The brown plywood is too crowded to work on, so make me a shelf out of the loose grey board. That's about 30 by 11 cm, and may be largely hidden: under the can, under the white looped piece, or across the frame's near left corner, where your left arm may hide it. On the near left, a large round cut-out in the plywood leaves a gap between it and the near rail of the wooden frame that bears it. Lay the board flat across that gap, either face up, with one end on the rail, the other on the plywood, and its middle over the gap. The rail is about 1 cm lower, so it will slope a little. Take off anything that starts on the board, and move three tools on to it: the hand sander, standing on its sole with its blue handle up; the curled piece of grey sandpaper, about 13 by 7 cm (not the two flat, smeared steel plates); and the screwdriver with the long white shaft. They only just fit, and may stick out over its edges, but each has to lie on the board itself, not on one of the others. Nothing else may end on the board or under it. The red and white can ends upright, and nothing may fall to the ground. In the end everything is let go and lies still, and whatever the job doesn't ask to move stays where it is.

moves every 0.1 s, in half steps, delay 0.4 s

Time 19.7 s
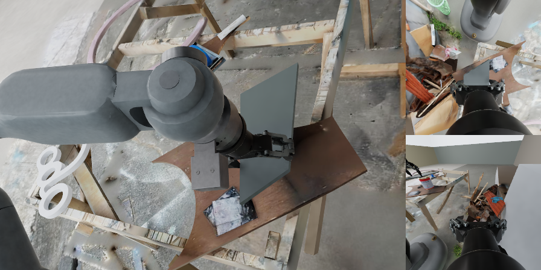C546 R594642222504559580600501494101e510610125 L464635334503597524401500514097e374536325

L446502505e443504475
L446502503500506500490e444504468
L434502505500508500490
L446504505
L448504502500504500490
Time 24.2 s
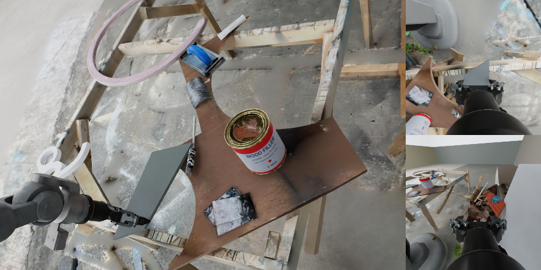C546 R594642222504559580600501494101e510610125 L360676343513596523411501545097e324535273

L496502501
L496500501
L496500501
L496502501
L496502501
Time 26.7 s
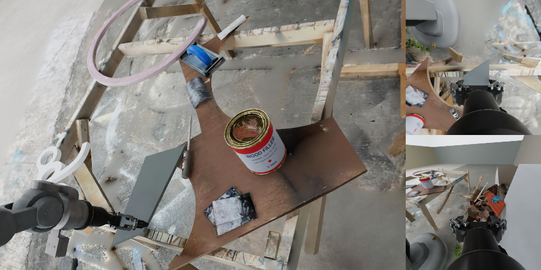C546 R594642222504559580600501494101e510610125 L357678341510596525408499538097e325534273

L506498501
L506498501
L504498501
L504498501
hold
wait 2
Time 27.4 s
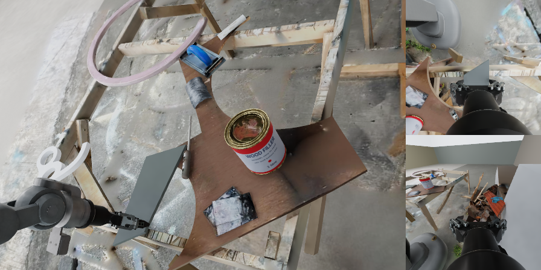C546 R594642222504559580600501494101e510610125 L357678341509597523408499538097e325535274

hold
L500500500498500500514
L500500500498500500505
hold
hold
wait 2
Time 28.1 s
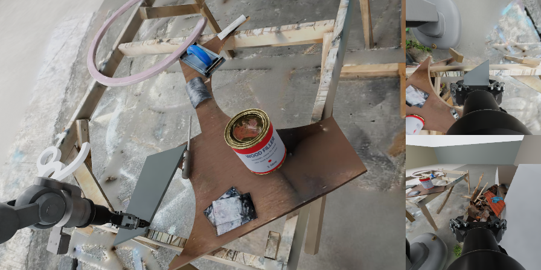C546 R594642222504559580600501494101e510610125 L358678341509597523408500539098e325535274

hold
L494496487
L490492477
L488462476
L493434479
L497434496502498502500e548446458
L508446509504496499500e545456481
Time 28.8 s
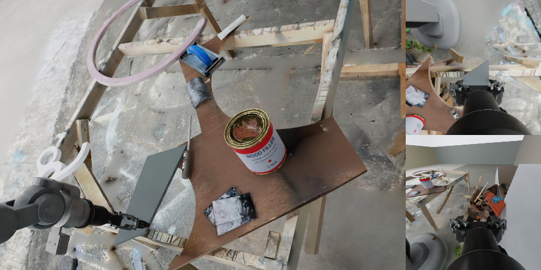C546 R594642222504559580600501494101e510610125 L357677340509597523408500538100e326533273

L517466528504494499500
L521482545504492501500
L529492556504492501500
L532496562504490499500e515498556
L533496564504490499500e520496562
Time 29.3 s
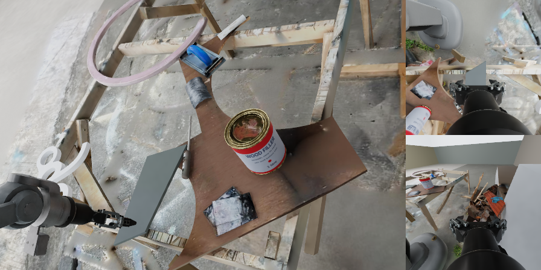C546 R594642222504559580600501494101e510610125 L357664339509597524407500536100e334524265

L529496564504490501500
L533496564506490501500
L533496564506490501500
L533496564504490499500
L533496564506488499500e516508552
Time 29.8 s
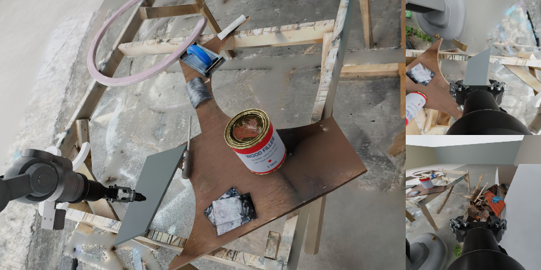C546 R594642222504559580600501494101e510610125 L364663353507596527403499526100e336524276

L531496564506488501500e521508553
L530496562504490501500
L533494566506490499500
L533494568506488499500
L533496566506488499500
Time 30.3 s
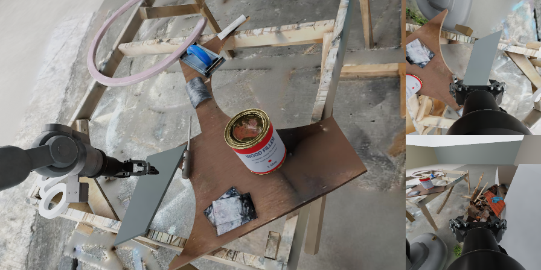C546 R594642222504559580600501494101e510610125 L372663368503595532401498515100e338528289

L533494566506490501500
L533494564504490501500
L533494566506488499500
L531494568506488499500
L531494566504488501500
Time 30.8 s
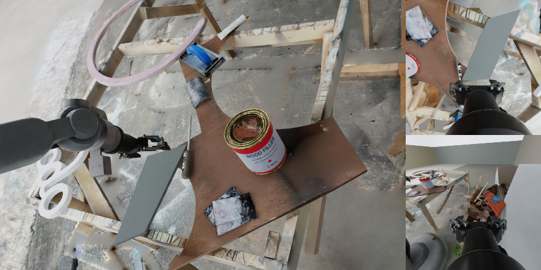C546 R594642222504559580600501494101e510610125 L380662384499593536400498504100e342532302

L531492568506488501495
L533492568506490499495
L531494566506490501494
L531490566506488501500
L535492565506488499500
